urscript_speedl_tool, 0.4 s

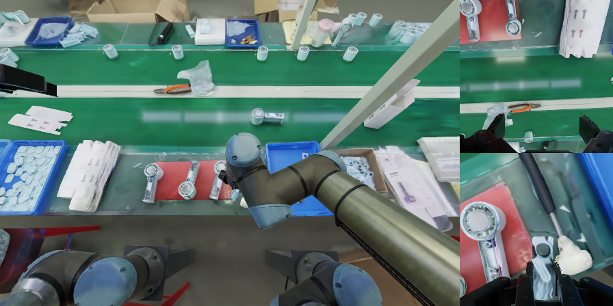R 28 650 171, 0 100 0, 92 0 -40, 24. L -406 286 281, 3 87 49, -100 -1 6, 88. Camera 760, 0 90 43, 100 0 0

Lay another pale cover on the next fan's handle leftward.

speedl(in_tool([-0.040, -0.023, 0.002, 0.00, 0.00, -0.24]), a=5) # right
rq_move(255) # right
speedl(in_tool([0.000, 0.000, 0.000, 0.00, 0.00, 0.00]), a=5) # left
rq_move(0) # left
